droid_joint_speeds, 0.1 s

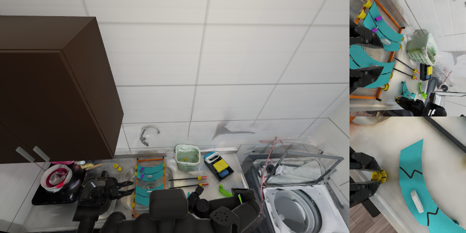R joints -57 -56 112 -139 -136 -43 -71, 203 -155 39, -1 0 -100, -64 -77 1, 20. L joints 36 32 32 -131 18 21 -68, 309 242 217, 41 -78 -47, -88 -47 0, 40. Camera -107 -14 1352, 70 -3 -72, -1 -100 3

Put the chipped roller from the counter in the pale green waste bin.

[-0.26, -0.06, -0.12, -0.19, -0.04, 0.06, -0.31, 1.00, 0.00, 0.00, 0.00, 0.00, 0.00, 0.00, 0.00, 0.61]
